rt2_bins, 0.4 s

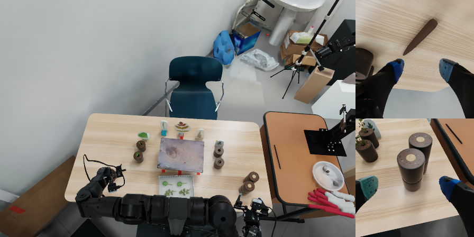R 133 -381 144, 89 -18 -41, -20 -98 0, 89. L 246 372 77, 33 7 -94, -29 96 -3, 53. Camera -124 15 1309, 52 0 -85, 4 -100 2

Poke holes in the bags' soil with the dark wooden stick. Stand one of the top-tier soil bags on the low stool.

0 128 128 128 128 128 128 13 128 129 128 129 128 126 110
